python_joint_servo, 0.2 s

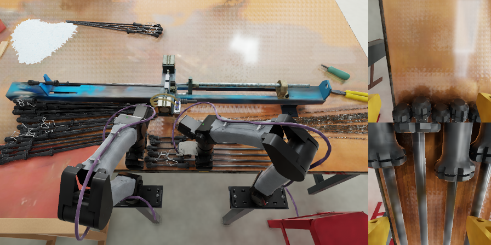R joints 55 90 50 -50 0 -35, 145 -27 26, 0 1 -100, 100 0 0, 69. L joints -12 63 36 -63 -10 -102, 148 227 53, 4 16 -99, 100 1 4, 85. Camera -173 40 854, 50 1 -87, 1 -100 0
right.servo_j([0.952, 1.578, 0.880, -0.866, -0.005, -0.616])
right.gripper.move(0.069)
left.servo_j([-0.210, 1.092, 0.621, -1.096, -0.166, -1.788])
left.gripper.move(0.085)

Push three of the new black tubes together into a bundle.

right.servo_j([0.956, 1.601, 0.858, -0.840, -0.004, -0.612])
left.servo_j([-0.209, 1.094, 0.622, -1.121, -0.169, -1.788])
